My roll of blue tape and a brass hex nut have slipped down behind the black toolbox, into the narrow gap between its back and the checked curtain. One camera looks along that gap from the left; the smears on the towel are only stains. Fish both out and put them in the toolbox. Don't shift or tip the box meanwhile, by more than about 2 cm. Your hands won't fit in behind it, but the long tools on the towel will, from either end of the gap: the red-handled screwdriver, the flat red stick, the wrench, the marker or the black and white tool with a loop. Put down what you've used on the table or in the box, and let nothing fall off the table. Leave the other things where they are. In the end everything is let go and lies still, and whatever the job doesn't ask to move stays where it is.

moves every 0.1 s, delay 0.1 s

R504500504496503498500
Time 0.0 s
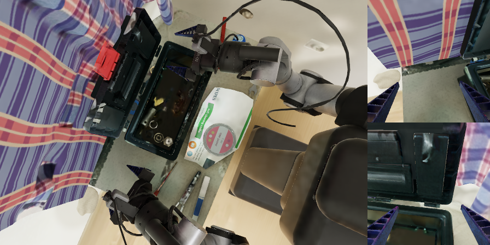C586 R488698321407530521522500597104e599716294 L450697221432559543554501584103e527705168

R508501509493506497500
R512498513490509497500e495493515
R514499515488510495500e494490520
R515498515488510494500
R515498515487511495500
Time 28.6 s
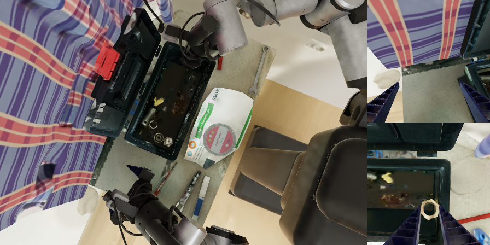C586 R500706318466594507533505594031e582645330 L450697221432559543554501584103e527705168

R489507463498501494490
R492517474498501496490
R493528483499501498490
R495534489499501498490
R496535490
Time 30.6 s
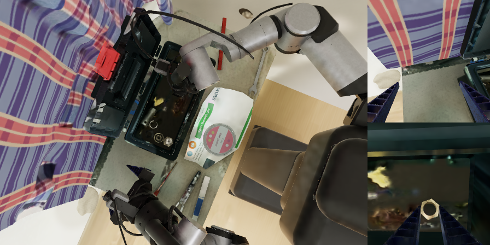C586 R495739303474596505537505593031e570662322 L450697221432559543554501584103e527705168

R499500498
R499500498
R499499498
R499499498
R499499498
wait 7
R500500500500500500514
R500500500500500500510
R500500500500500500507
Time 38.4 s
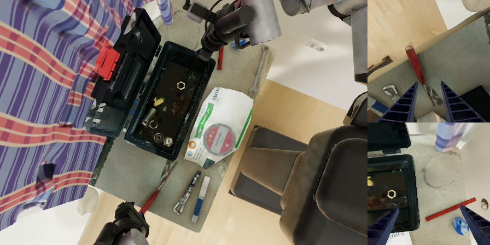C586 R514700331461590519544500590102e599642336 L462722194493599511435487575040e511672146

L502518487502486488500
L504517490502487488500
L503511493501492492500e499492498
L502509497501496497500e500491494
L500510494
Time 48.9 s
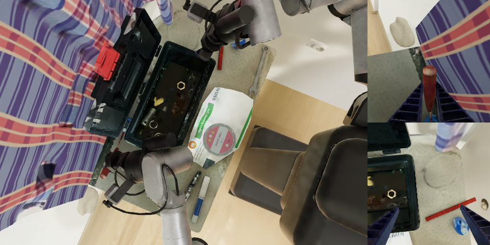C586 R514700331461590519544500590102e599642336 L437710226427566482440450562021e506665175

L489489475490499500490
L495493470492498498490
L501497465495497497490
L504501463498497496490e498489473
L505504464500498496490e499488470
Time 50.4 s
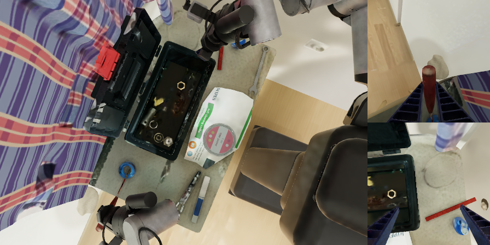C586 R514700331461590519544500590102e599642336 L437710187438574475432465564021e509654145

L494491492506497493490
L492488493507496493490
L492489493507496494490
L494491493506497495490
L496495496503498497490
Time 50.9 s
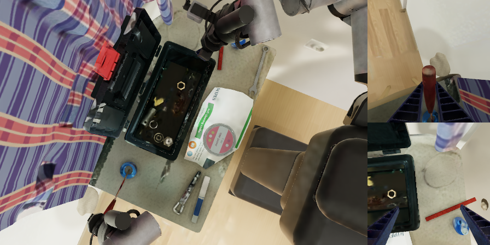C586 R514700331461590519544500590102e599642336 L435707184449584481425468558021e509651144

L498497498
hold
hold
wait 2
L507506500502501496490
L514513501504501491490
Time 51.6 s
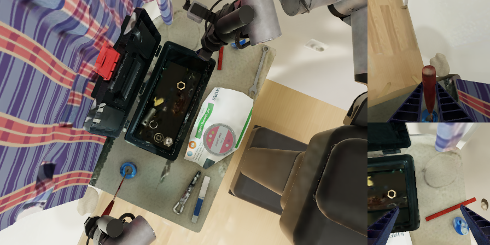C586 R514700331461590519544500590102e599642336 L435707184452586483424469556021e509651144

L520520501506502487490
L525524501507502485490
L526525500507501484490
L526525501508502484490
L514515500504501491490
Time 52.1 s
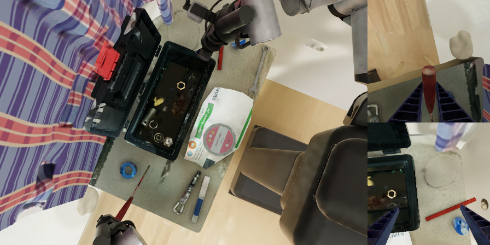C586 R514700331461590519544500590102e599642336 L448717185475597495420482557021e510654142

L514515499504500491490
L523521502507502486490
L516516499504501490490
L514515500503500491490
L521520504506502487490
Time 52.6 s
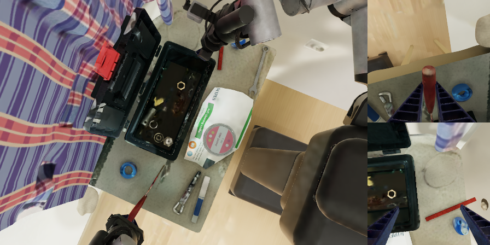C586 R514700331461590519544500590102e599642336 L456725186493600505419492558021e510658141

L520526503505501489490
L513524503503500493490
L507515503501500496490
L504513502
L503515503500500499490
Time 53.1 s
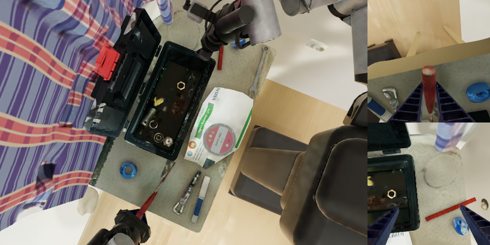C586 R514700331461590519544500590102e599642336 L463735188507599511419499559021e510663142

L504516503
L502509501
L502508500
L502509501
L502509501
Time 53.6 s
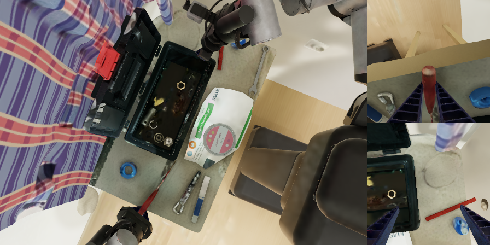C586 R514700331461590519544500590102e599642336 L464739189508599511419500559021e510665143

L501508501
L501508501
L502508501
L501508501
L501506500500500499515
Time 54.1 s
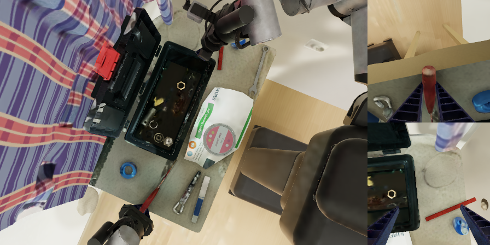C586 R514700331461590519544500590102e599642336 L465743190508599511419500559021e510666144

L501503499500500499515
L501502499500500500513
L501502500
L501502499
hold
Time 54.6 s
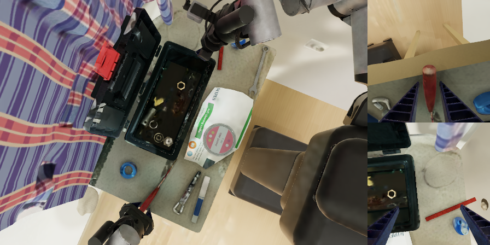C586 R514700331461590519544500590102e599642336 L465743191508599511419500559036e510666144

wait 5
L499486499
L498472499
L492469511498506504540
L490476521496512507540
L490487527495514508527
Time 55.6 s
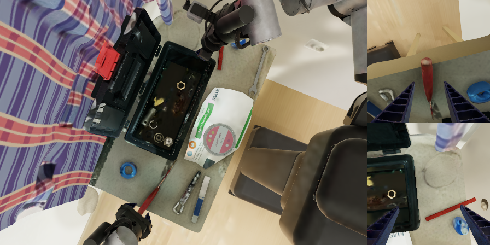C586 R514700331461590519544500590102e599642336 L463735192505600508422499563060e509663146

L489494526494514508508
L490497527494515508500
L489496526494514509500
L489496526494514509500
L490496527494514508500
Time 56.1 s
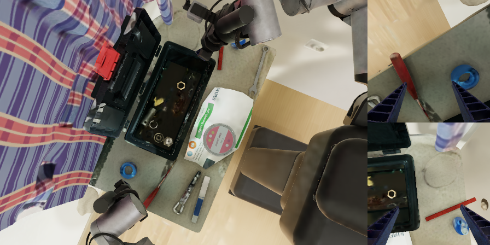C586 R514700331461590519544500590102e599642336 L457732205490599497442496581077e506661158

L489496527494514508500
L489496527494514509500
L490500525495512508500
L493504521496510506500
L495505515497507504500
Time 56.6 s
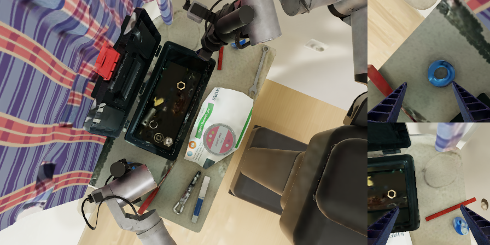C586 R514700331461590519544500590102e599642336 L451731218474596491463499593077e506661171

L497506510498504502500
L499508507
L500508505
L500507504
L500507502
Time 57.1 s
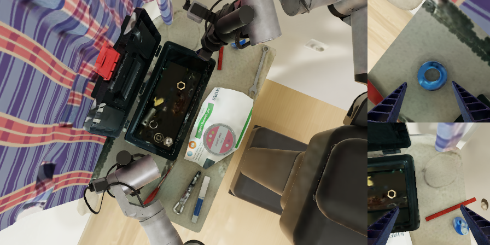C586 R514700331461590519544500590102e599642336 L450735222471595490468500595077e506662176

L500506503
L500506503
L500506503
L501505502
L501502501
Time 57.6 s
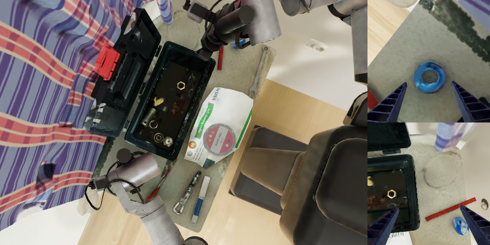C586 R514700331461590519544500590102e599642336 L450738223471595490468500595077e506664178

hold
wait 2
L499505500
L499508500
L499509499
L499505499
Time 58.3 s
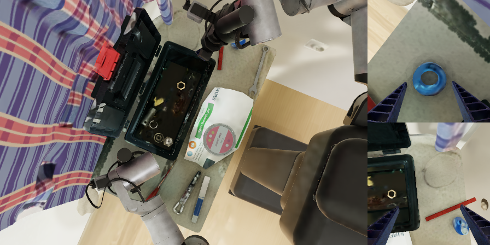C586 R514700331461590519544500590102e599642336 L450740223471595490468500595077e507665178

L500505499
L499506500
L499507500
L499506499
L500505499
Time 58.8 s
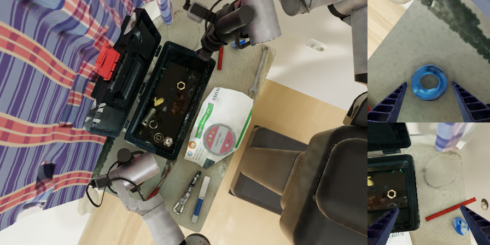C586 R514700331461590519544500590102e599642336 L449743223471595490468500595077e507666179

L500503500500500500460
L500501500500501500460
L500501500500500500460
L500501500500500500460
L500500500500500500460
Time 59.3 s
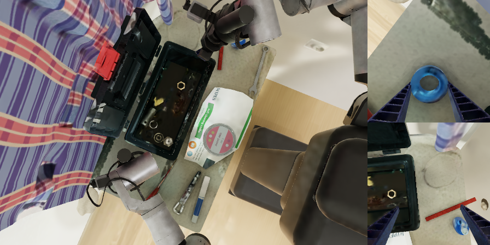C586 R514700331461590519544500590102e599642336 L449743223471595490468500595059e507666179

L500500500500500500460
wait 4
L502485498
L504470497
L506453501502505501490
L510446506503510502490
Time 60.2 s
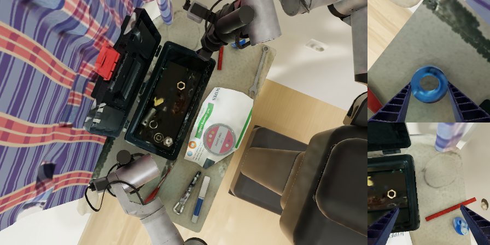C586 R514700331461590519544500590102e599642336 L450736221471595490469500595059e506663175

L511447509505515503490
L513452513506518503490
L516455516506518503490
L518457521506518503490
L518470526505514503490
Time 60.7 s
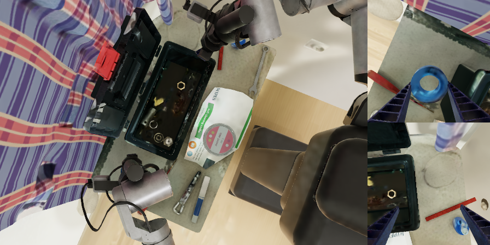C586 R514700331461590519544500590102e599642336 L457712227467594507497491600059e505653165

L517482530504510502490
L519488532503509501490
L511491520502505501490
L511495521502504501490
L514497529502505501490
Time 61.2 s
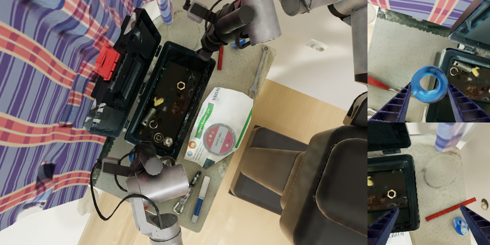C586 R514700331461590519544500590102e599642336 L465705240466593517512486598059e505651168

L518497535502506501490
L510497521502503501490
L510498520502503501490
L513498527501505501490
L518498534502506501490
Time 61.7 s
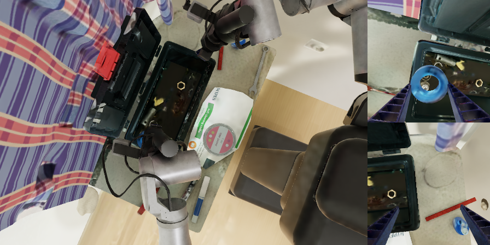C586 R514700331461590519544500590102e599642336 L472705253467592522520484597059e506651175

L510497521501503501490
L510498520501504501490
L513498527502505501490
L517498533502505501490
L510498520501503501490
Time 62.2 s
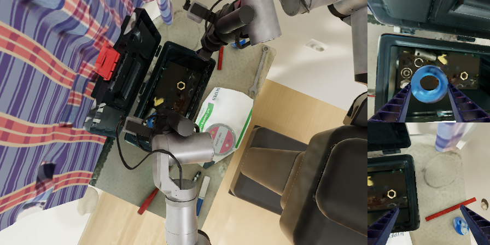C586 R514700331461590519544500590102e599642336 L479705267468591528528481594059e508652185

L509502520501503501490
L510507527501504501490
L515510532501505500490
L507505518
L501513511501501501490
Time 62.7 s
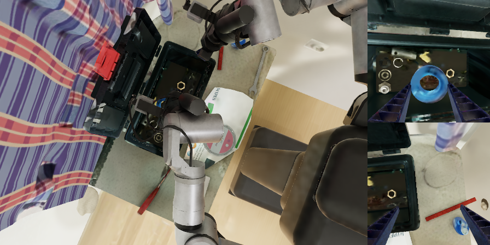C586 R514700331461590519544500590102e599642336 L485708280469590531534480592059e511654195

L498525513
L502534514
L501520508
L498520506
L496527508
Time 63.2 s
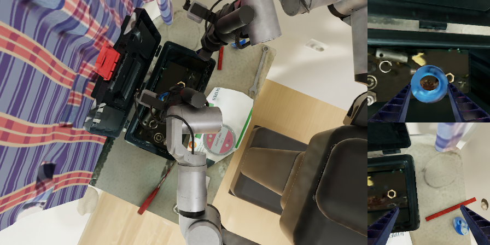C586 R514700331461590519544500590102e599642336 L485719286469589532535479591059e513659199

L498532507
L498517504
L499513503
L498514504
L499516504
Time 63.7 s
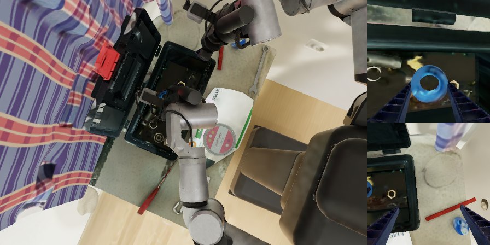C586 R514700331461590519544500590102e599642336 L484730289469589532535479591059e516664203

L499509502
L499507502
L499507503
L499507502
L499506501
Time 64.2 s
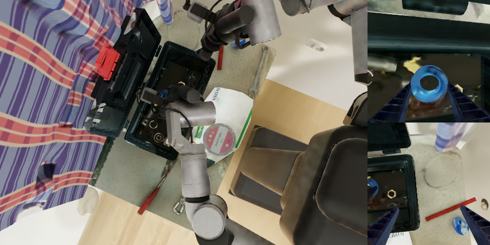C586 R514700331461590519544500590102e599642336 L483736290469589532535479591059e517666205

L499506501
L500506502
L499505502
L499504501
hold
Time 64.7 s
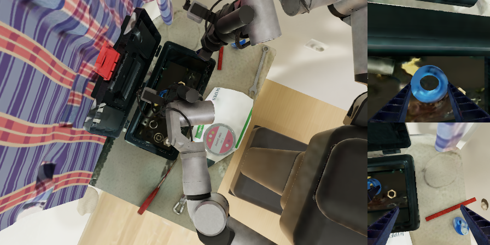C586 R514700331461590519544500590102e599642336 L483739291469589532535479591059e518668206

hold
hold
hold
L500499501500501500514
L500499501500501500512
L501499501500500500510
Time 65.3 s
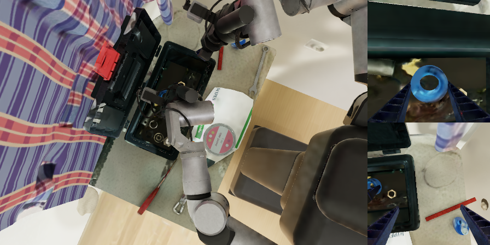C586 R514700331461590519544500590102e599642336 L483739291469589532536480591065e519668206

hold
hold
hold
L501486496
L502473492
L502459490
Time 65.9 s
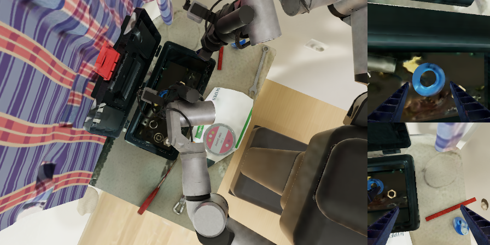C586 R514700331461590519544500590102e599642336 L483736290469590532536480591070e517666205

L505453489
L504449488
L504449487
L500452480500500501533
L498456474500500503533
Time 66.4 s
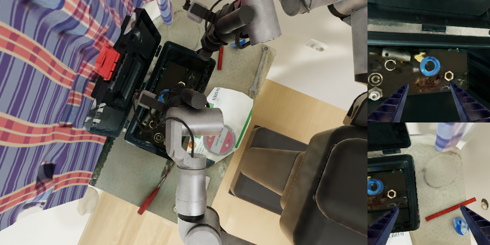C586 R514700331461590519544500590102e599642336 L485712282469590531536480591077e512655197

L495469471500500504519
L495481474499500503500e492497479
L495489478499500502500e495499483
L496492483499500502500
L497496489
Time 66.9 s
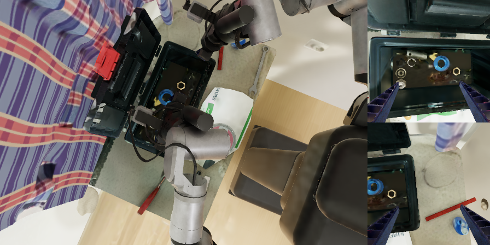C586 R514700331461590519544500590102e599642336 L483699269464588530537484592103e508650186

L498497492
L497496490500500501500
L497496490
L498497492
L498498493500499501500
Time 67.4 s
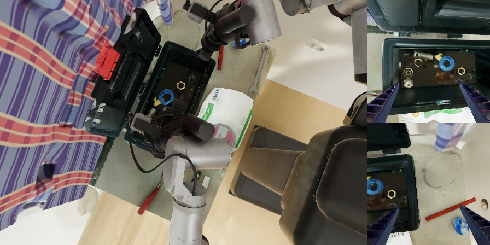C586 R514700331461590519544500590102e599642336 L482697265462588530537485592103e507649182

L498499493e499492494
L498499494e500491494
L497497494
L499498495499500501500
L499499497
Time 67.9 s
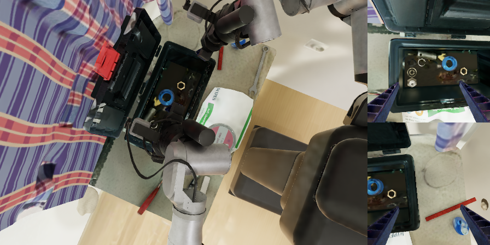C586 R514700331461590519544500590102e599642336 L481696262461587529536486592103e507646179

hold
hold
hold
hold
hold
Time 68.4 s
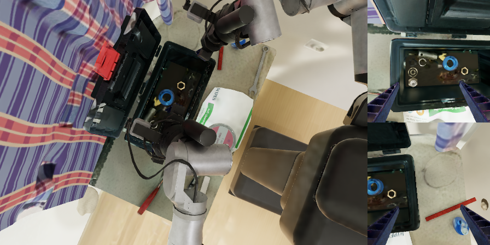C586 R514700331461590519544500590102e599642336 L481696262461587529537486592103e507646179

hold
hold
hold
hold
hold
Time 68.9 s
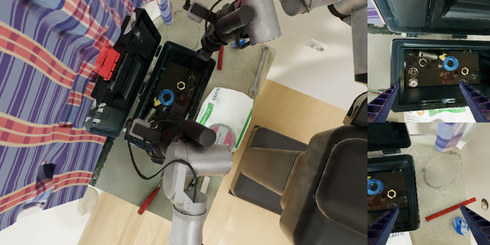C586 R514700331461590519544500590102e599642336 L481696261461587529537486592103e507646179

hold
hold
hold
hold
hold
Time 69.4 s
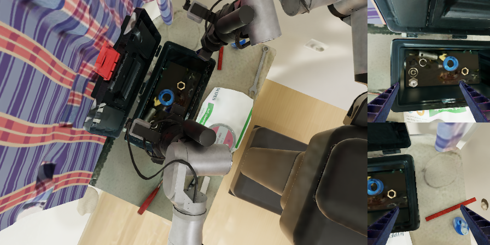C586 R514700331461590519544500590102e599642336 L481696261461587529537486592103e507646179

done
